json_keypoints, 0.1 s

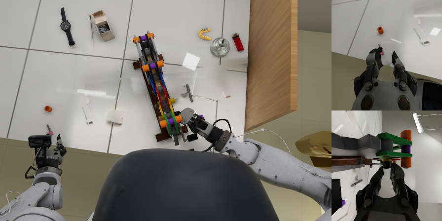R 355 -21 161, 44 90 -2, 2 1 100, 18. L 234 448 50, 80 28 -52, 21 -96 -20, 25. Camera 177 14 1030, 21 2 -98, 11 -99 0
{"right": {"points": [302.3, -128.3, 163.2, 355.0, -20.9, 141.7, 355.8, -20.5, 179.9]}, "left": {"points": [137.4, 413.9, 112.9, 238.6, 426.3, 45.8, 229.2, 469.6, 54.8]}}

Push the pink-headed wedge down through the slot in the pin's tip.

{"right": {"points": [302.3, -128.2, 163.3, 355.0, -20.7, 150.9, 355.5, -20.5, 170.9]}, "left": {"points": [149.1, 427.0, 125.8, 239.7, 445.1, 46.1, 224.0, 487.0, 50.4]}}
